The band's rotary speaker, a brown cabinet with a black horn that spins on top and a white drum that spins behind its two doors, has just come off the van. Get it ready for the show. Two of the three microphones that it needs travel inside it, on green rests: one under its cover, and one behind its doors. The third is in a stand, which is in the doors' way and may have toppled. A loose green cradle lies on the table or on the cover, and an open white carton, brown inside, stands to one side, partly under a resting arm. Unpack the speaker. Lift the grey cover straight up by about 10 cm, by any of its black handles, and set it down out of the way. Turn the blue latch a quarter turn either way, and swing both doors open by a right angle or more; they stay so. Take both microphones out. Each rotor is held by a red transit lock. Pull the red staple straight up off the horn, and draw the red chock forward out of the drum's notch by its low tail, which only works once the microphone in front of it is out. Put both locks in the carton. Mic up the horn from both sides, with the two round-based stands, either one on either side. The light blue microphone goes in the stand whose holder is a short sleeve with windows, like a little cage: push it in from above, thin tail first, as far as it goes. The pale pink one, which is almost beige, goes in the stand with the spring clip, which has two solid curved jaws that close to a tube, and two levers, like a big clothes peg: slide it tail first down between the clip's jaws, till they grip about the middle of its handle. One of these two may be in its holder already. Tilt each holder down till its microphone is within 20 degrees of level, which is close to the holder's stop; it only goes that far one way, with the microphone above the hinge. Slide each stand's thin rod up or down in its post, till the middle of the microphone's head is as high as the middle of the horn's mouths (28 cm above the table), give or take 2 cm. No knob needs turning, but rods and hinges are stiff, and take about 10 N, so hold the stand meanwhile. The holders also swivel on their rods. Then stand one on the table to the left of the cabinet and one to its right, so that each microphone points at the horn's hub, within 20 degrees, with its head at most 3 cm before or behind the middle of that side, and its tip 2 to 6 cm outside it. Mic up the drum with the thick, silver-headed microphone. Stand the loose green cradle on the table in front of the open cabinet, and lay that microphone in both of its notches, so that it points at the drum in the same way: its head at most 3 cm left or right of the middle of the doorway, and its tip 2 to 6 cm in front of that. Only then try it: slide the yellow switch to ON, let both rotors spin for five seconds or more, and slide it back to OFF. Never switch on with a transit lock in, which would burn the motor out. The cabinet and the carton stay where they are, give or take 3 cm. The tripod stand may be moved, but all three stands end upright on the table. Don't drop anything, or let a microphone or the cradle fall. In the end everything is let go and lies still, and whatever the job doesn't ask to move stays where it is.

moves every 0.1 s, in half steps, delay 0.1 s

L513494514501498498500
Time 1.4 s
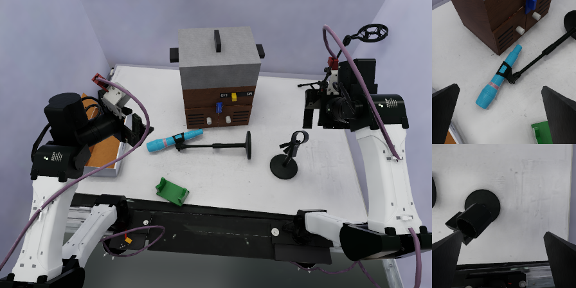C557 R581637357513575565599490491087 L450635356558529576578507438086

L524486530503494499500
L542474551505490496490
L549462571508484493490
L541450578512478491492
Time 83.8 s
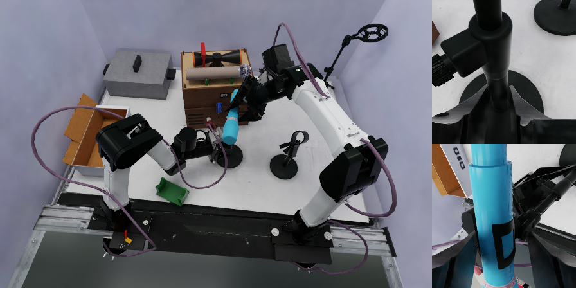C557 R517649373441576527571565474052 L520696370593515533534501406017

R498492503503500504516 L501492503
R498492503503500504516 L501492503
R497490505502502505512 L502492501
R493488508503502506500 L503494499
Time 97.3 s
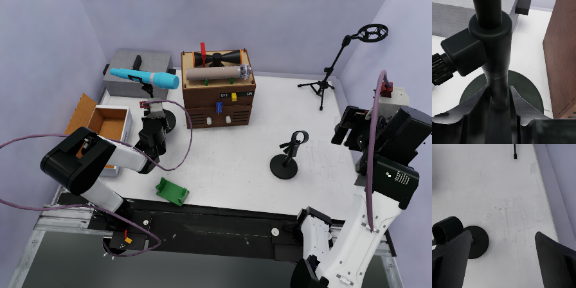C557 R595629346520540590598499479067 L447678399483505598598497517017

R505498512 L446552575482466504490
R505498512 L443556573482466504490
R505498512 L440558570480464503490
R505498512 L438560569480462503490
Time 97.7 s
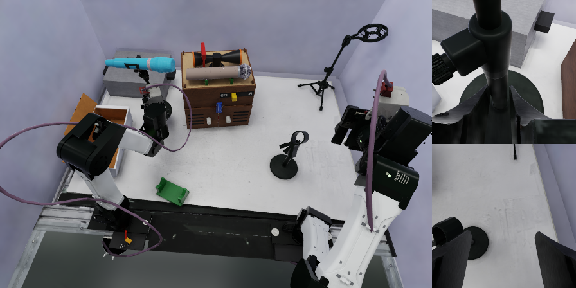C557 R595628346520540590598499479067 L441677413469505595595496531017

R505498512 L440560570478462502490
R505498512 L443560564480464503490
R505498512 L447576548478468502490
R503500511 L452592533477472503490
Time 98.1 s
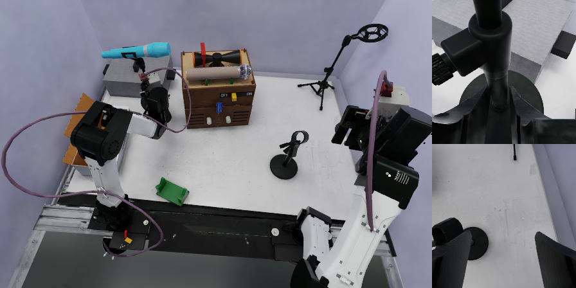C557 R595628347520539590598499479067 L435677426456507590590495544017

R502500508 L462610511477478503490
R502500505 L469618494476484505490
L475612484479488504490
L478598483484490505490
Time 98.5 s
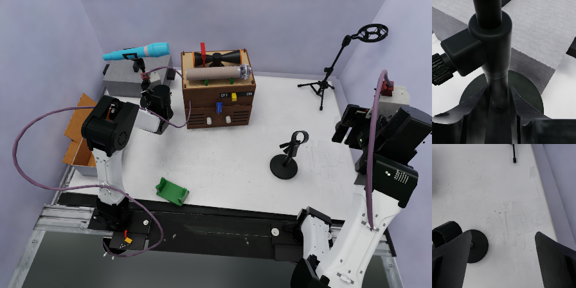C557 R595628348520538590598499479067 L433685430451511586587498550017

L476590482487490502490
L477588480487490502490
L476580477487490502490
L475576475486490504490
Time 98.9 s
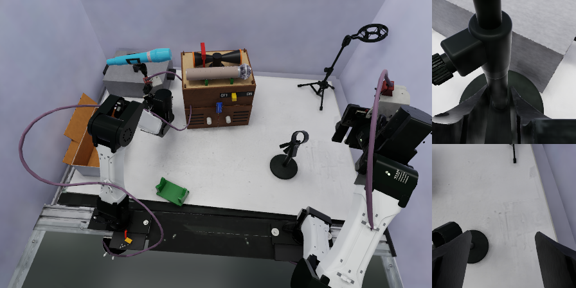C557 R595628348520538590598499478067 L433691430451512586587499550017

L475572472484490505490
L475566472484490505490
L473566471484490505490
L473566471484490505509
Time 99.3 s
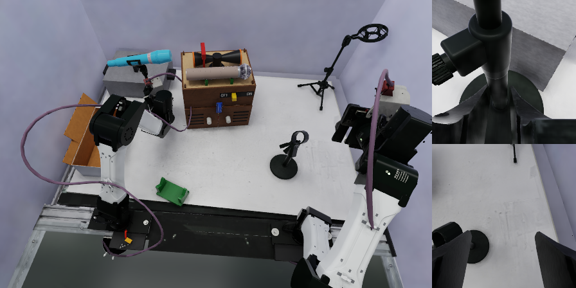C557 R595628348520538590598500478067 L433692431451512586587499550017

L475566472484490505500
L475566472484490505514
L473568471484490505514
L474574469478490506510
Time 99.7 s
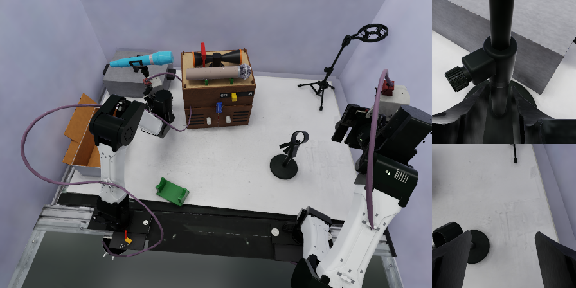C557 R595628348520538590598500479067 L433691431450510586586497550020

L473592466469492510500
L474602465464492512500
L474604465462492511500
L475606463461492512500
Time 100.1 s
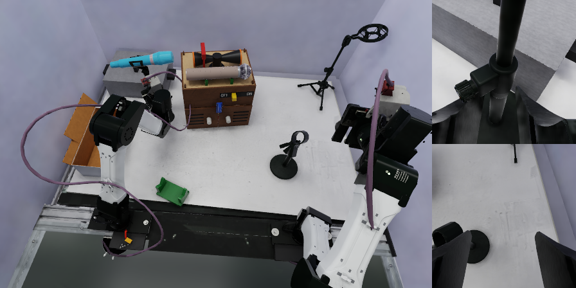C557 R595628348520538590598500479067 L433687432450505586586491551030

L475606463461492512516
L475606463461494512516
L475606463461494512512
L475608463459494511500
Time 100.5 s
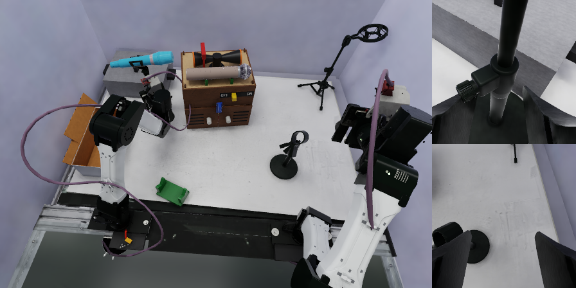C557 R595628348520538590598500479067 L432687432449505586585491551045

L475610463459494511500
L475610463459494511500
L476594468465494510500
L480580475470494508500
L478580474470494508500
L479582472467494509500
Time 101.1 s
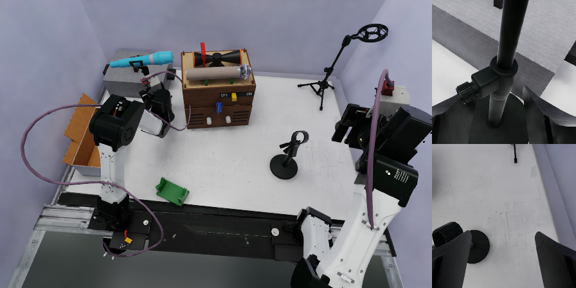C557 R595628348520538590598500479067 L433686432449504586585490551046

L479586472467494509500
L479586472467494509500
L479586472467494509500
L479588472465494510500
L479588472465494510500
L479586472465496510500
L481586473465496510500
L481586473465496510500
L481586473465496510500
L481586473465496510500
L482586471465496510500
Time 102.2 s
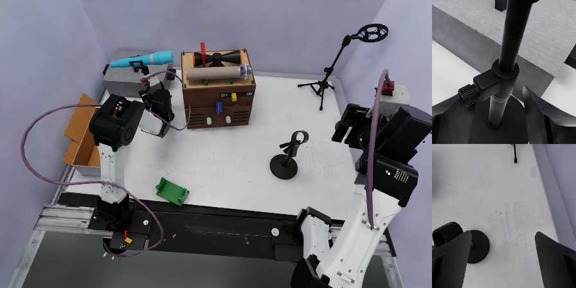C557 R595628348520538590598500479067 L432686432448503586585489552046

L483584472466496511500
L485580473469496510500
L487576474469498510500
L489576475469498510500
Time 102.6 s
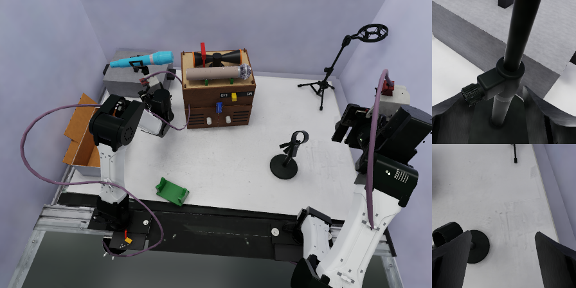C557 R595628348520538590598500479067 L431687432448505585584490553046

L489576475469498510500
L489576475470498508500
L489576475470498508500
L489574475472498509500
L489574475471498511500
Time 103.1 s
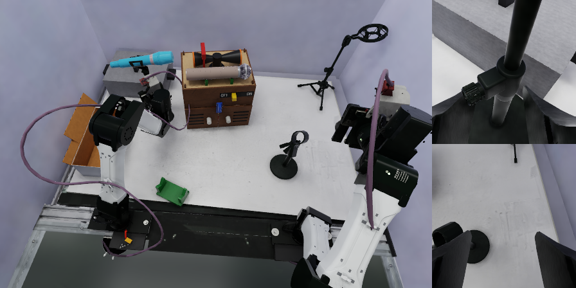C557 R595628348520538590598500479067 L431687432447505585584490553046

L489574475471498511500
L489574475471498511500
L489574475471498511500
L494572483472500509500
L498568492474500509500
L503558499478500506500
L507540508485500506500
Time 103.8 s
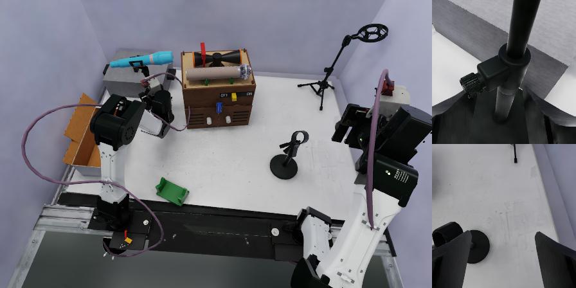C557 R595628348520538590598500479067 L431691431447508584584493553046

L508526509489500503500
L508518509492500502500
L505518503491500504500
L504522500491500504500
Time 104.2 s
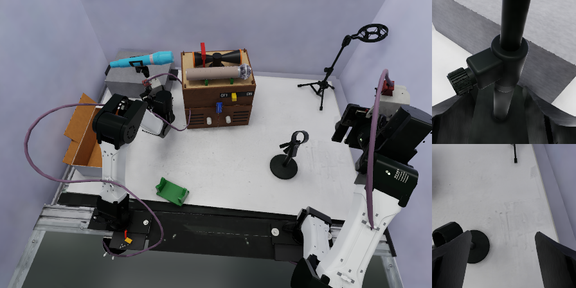C557 R595628348520538590598500479067 L431692432447509584584495554046

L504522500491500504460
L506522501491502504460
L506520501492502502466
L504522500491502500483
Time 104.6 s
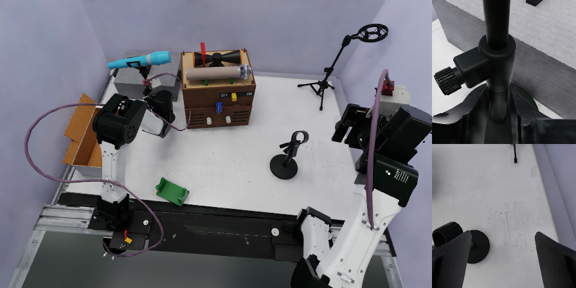C557 R595628348520538590598500479067 L431692432446509584584496554018

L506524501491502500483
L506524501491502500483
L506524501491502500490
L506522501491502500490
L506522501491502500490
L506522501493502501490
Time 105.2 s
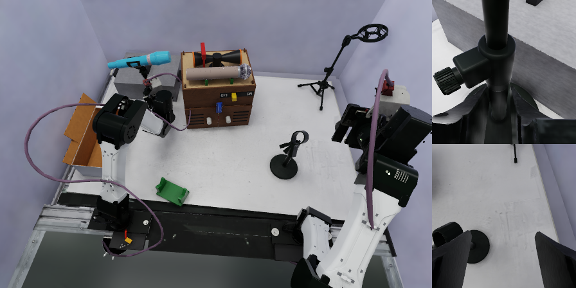C557 R595628348520538590598500479067 L431692432446509584584496554018

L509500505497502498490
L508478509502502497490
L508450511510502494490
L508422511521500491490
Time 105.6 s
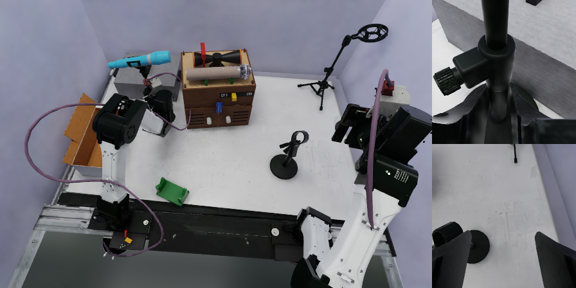C557 R595628348520538590598500479067 L431692432446509584584497554018

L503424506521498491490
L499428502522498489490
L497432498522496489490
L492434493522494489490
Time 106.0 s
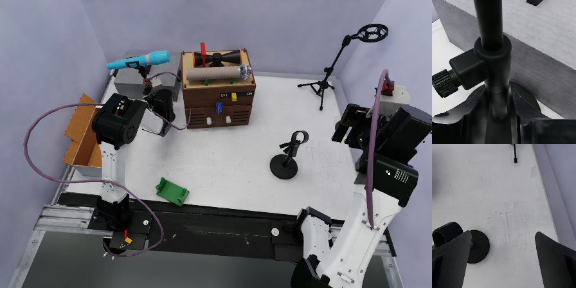C557 R595628348520538590598500479067 L431692432446510583584498555017

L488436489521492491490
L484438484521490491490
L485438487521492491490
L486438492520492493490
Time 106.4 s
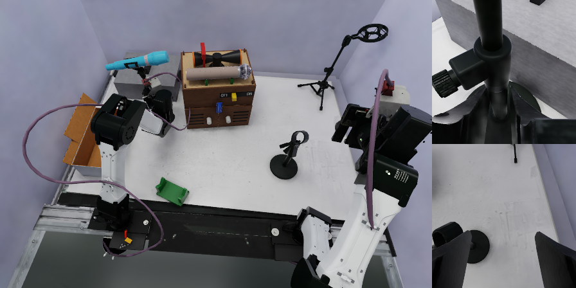C557 R595628348520538590598500479067 L430692431445510583583497555017

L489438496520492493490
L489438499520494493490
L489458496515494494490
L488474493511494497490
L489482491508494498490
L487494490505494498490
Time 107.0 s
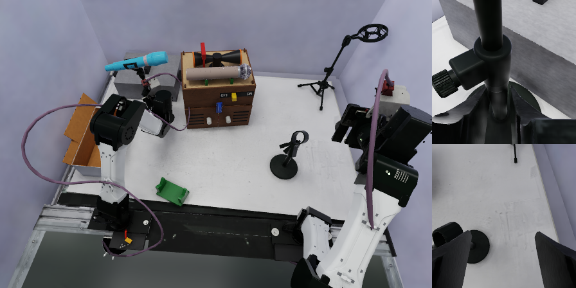C557 R595628348520538590598500479067 L430692430445510583583496555017

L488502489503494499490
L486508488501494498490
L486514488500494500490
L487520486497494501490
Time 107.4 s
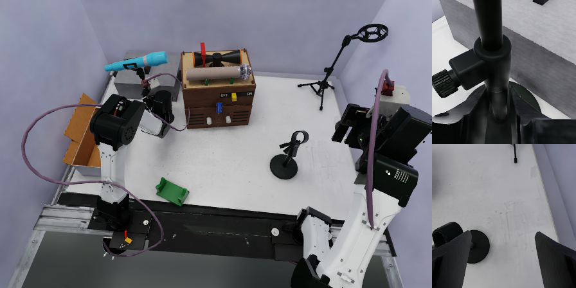C557 R595628348520538590598500479067 L430692430445510583583496555017

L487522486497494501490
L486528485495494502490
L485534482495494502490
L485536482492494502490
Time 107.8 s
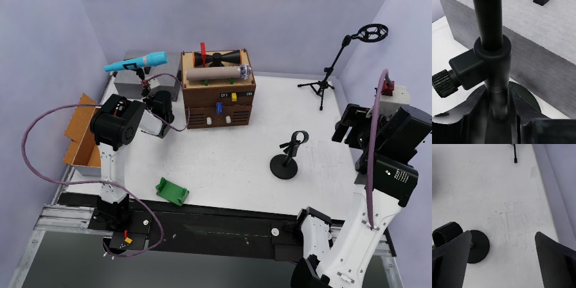C557 R595628348520538590598500479067 L430692430445510583583496556017

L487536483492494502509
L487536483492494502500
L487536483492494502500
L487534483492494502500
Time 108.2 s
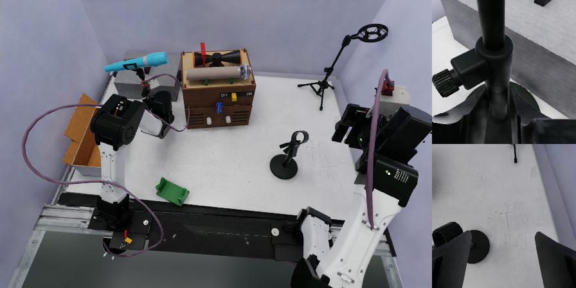C557 R595628348520538590598500479067 L430692430445509583583495556018

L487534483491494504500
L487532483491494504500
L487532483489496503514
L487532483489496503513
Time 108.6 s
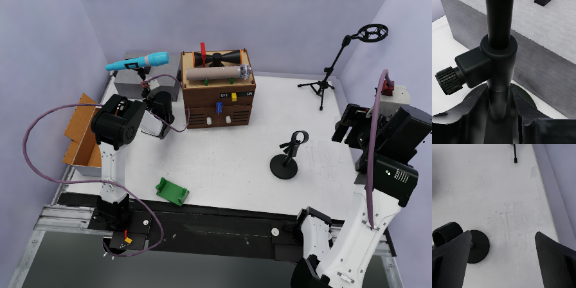C557 R595628348520538590598500479067 L430692430445509583583494556018

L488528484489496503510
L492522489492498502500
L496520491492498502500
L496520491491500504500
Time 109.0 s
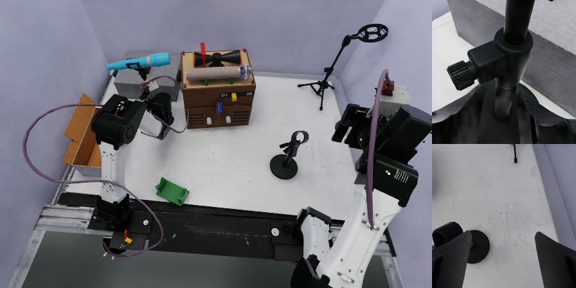C557 R595628348520538590598500479067 L429694429443510582582495558031

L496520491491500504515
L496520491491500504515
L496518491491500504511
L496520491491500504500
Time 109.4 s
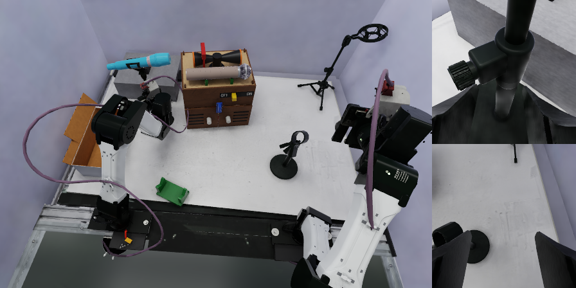C557 R595628348520538590598500479067 L428694429443510582581494558045

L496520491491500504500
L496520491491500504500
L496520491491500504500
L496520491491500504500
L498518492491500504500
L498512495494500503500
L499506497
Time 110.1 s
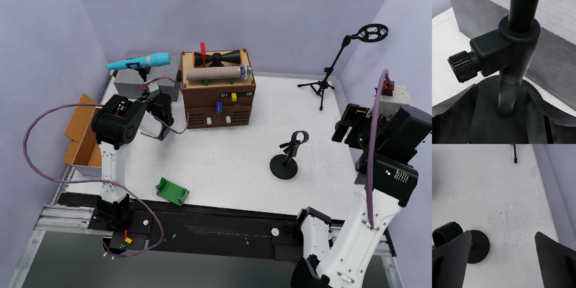C557 R595628348520538590598500479067 L428696428443511581581497558046

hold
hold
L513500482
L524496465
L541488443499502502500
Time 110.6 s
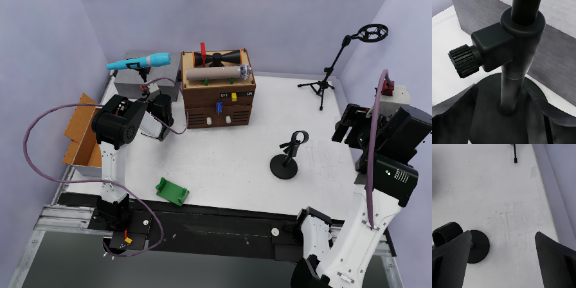C557 R595628348520538590598500479067 L428697427442512581581498558046

L553470431503506499500
L551452439506506497500
L553420431508518493500
L554402420508528493500
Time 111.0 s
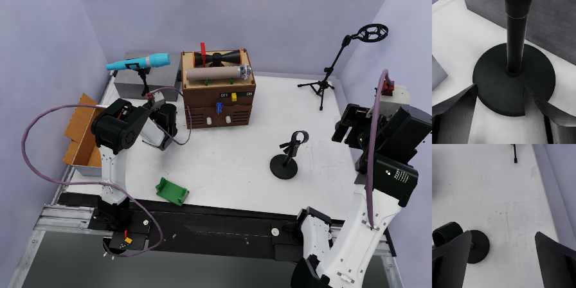C557 R595628348520538590598500479067 L433699416445515582583503556046

L567396402503542495495
L585392403500552496495
L598418429497548496495
L601450447493542501500
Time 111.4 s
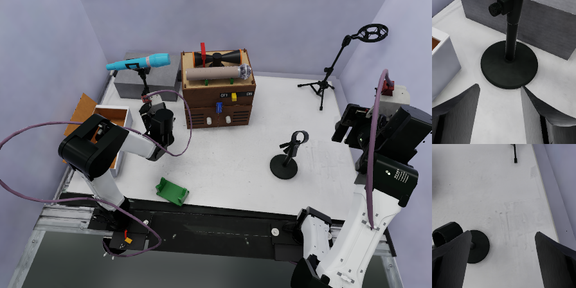C557 R595628348520538590598500479067 L441683401459513590591498542042

L601478458489536503500
L578496471488526505500
L580484481495522502500
L588468490502518497500
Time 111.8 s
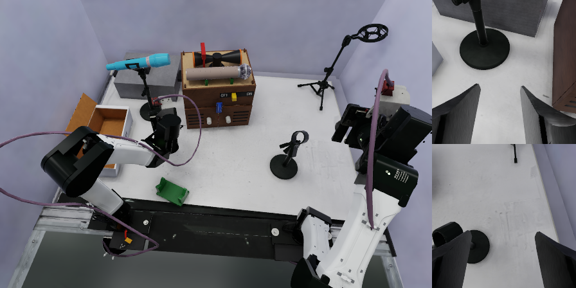C557 R595628348520538590598500479067 L453681394473518595596504527041

L607458494504518493500
L592460496507512492500
L587470496504510493500
L585476493503508495500
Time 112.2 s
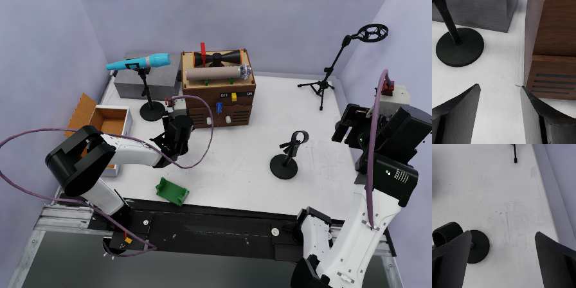C557 R595628348520538590598500479067 L465678393482518597598503518041

L599472491503512495500
L586468494504510493500
L583468492504510493500
L585470493503508495500
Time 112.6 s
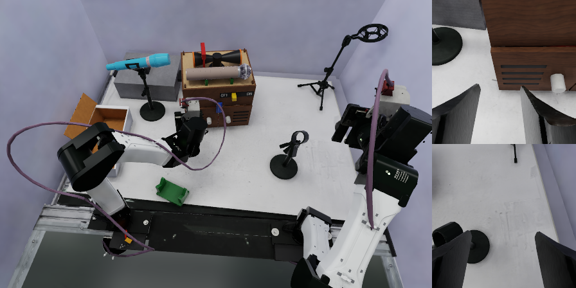C557 R595628348520538590598500479067 L478678391488519597599503512041

L600470490503512495500
L587472489503510495500
L580472488503510495500
L572472490503508495500
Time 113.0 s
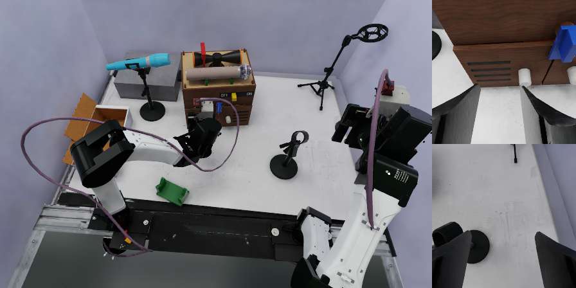C557 R595628348520538590598500479067 L490677390493519598600504506041

L576470492504508493500
L572470490504508493500
L560472490503506495500
L551472492503506495500
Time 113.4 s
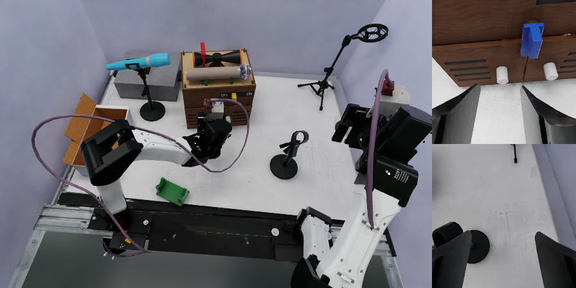C557 R595628348520538590598500479067 L498676389497519598600503503041

L545474493503504495500
L541474493501504494500
L541476493502504492500
L539474492502504492500
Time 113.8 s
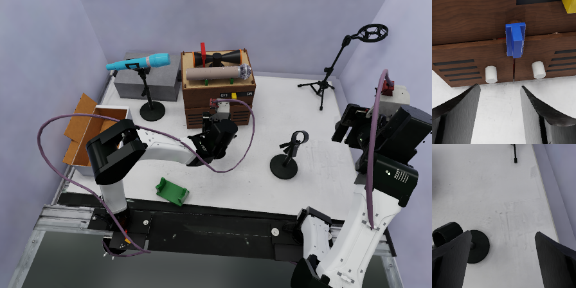C557 R595628348520538590598500479067 L503675389498519598600504501041

L539476492504506493500
L539476492503504495500
L533474494504504493500
L528472495504504493500
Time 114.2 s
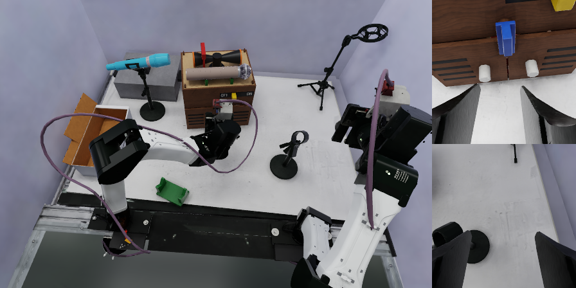C557 R595628348520538590598500479067 L505675389499519598600504500041

L522472494504502493500
L521472496504502493500
L521472496504502493500
L521472496504502493500
L521472496504502493500
L521472496504502493500
L519476495504502493500
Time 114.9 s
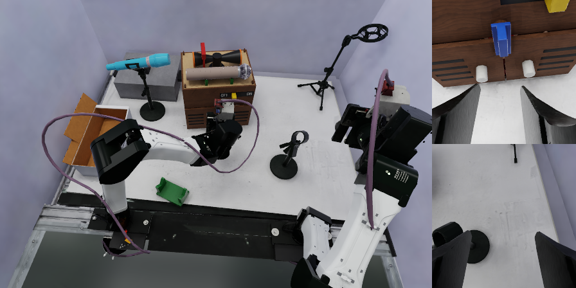C557 R595628348520538590598500479067 L506674389500519598600503499041

L512484495
L504494497
L500496500
L500496500
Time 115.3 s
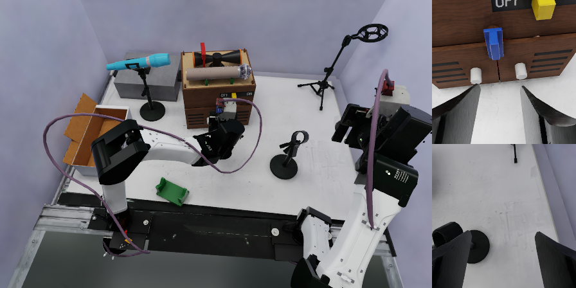C557 R595628348520538590598500479067 L508673388501518598600501498041

L500496500
L500496500
L500496500
L500496500
L500496500
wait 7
L498500520500496500500
L495502536500492500500
L493506553501488498500
L490518559499488502500
L483528555498488503500
L487524548498490503500
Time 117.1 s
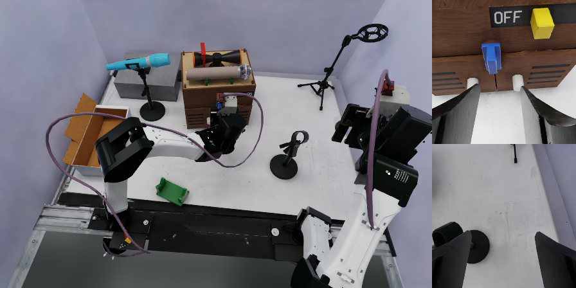C557 R595628348520538590598500479067 L509671393498517599600499502041

L492518539499492502500
L495512534499494502500
L491514532499494502500
L491516532498494503500
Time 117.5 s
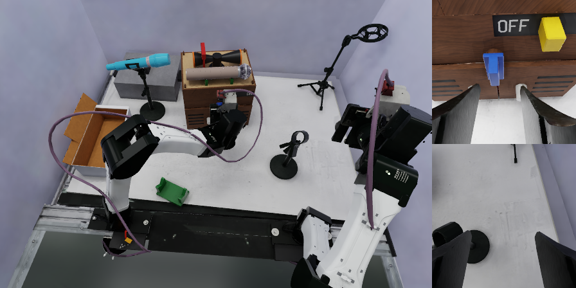C557 R595628348520538590598500479067 L508672397495517598600499506041

L490518534498492503500
L491518532498494503500
L489520524498494503500
L488520516497496505500
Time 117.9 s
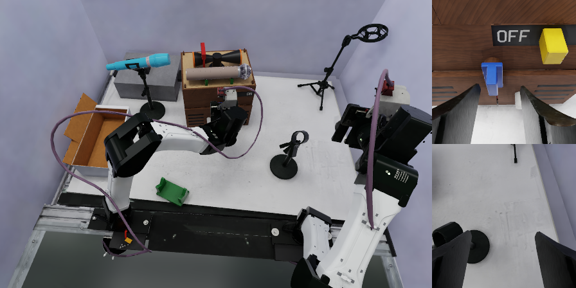C557 R595628348520538590598500479067 L508672400493516598600498508041

L490518513
L490516513
L490518513498496503460
L490518513498496503460
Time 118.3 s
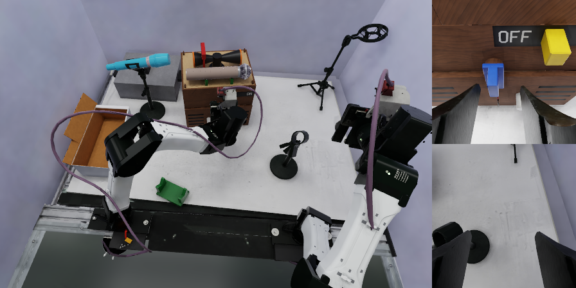C557 R595628348520538590598500479067 L508673400492516598600499508034

L490518513498496503474
L502516513497502501491
L502516513497502501491
L502516513497502501491
L502516513
L502516513
L502516513496502511491
L502516513493502524491
L502516513492502539491
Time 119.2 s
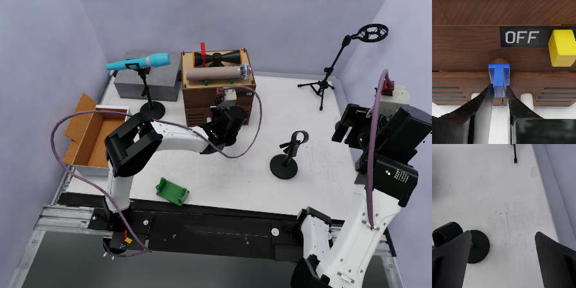C557 R595628348520538590598500479067 L507673400489516598599501510010

L500516512490502550491
L499516513492502555491
L498516512490502559491
L496516511491502561491
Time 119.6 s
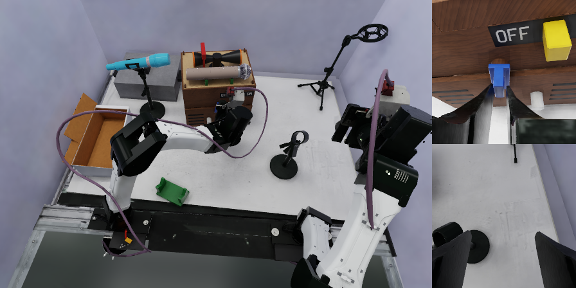C557 R595628348520538590598500479067 L507673400486516598597521511010

L496516511491502561491
L493514512490500563491
L493514512490500563491
L493514512489500565491
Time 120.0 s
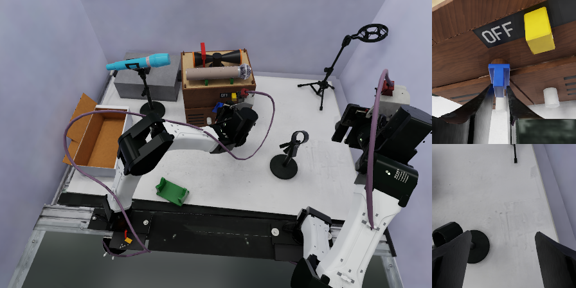C557 R595628348520538590598500479067 L508673401482514597588546510010

L493514512490500563491
L491514511489500565491
L491512511489500565491
L490512510489500565491
